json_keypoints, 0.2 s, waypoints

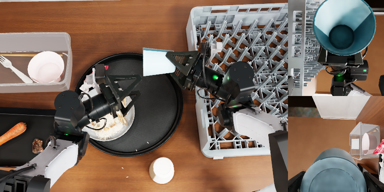R 383 -33 216, 49 87 0, 2 0 -100, 62. L 312 56 209, 48 -88 -3, 3 -1 100, 93. Camera 24 43 888, 36 -1 -93, -2 -100 0
{"right": {"points": [324.1, -138.2, 216.1, 382.0, -33.2, 257.6, 383.3, -33.6, 175.3]}, "left": {"points": [255.0, 161.4, 212.4, 314.0, 55.3, 265.7, 310.6, 56.7, 153.0]}}

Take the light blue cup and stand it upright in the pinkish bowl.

{"right": {"points": [318.6, -128.7, 202.7, 377.9, -23.8, 240.0, 376.3, -24.2, 162.0]}, "left": {"points": [262.4, 146.4, 214.0, 324.7, 42.9, 269.3, 322.3, 43.2, 155.7]}}
